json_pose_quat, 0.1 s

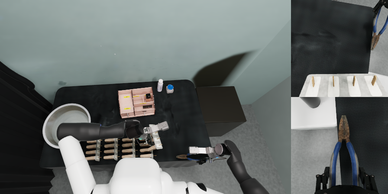R 194 -370 114, 0 28 -96, 100 -5 -1, 65. L 302 -64 201, 9 -38 -92, -97 -25 1, 62. Camera 54 -21 1227, 47 -1 -88, -2 -100 0
{"right": {"position": [0.194, -0.370, 0.114], "rotation": [0.103, -0.718, -0.681, -0.100], "gripper": 0.065}, "left": {"position": [0.302, -0.064, 0.201], "rotation": [0.124, 0.775, -0.601, 0.153], "gripper": 0.062}}

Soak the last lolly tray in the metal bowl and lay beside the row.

{"right": {"gripper": 0.054}, "left": {"position": [0.297, -0.089, 0.185], "rotation": [0.113, 0.760, -0.624, 0.141], "gripper": 0.021}}
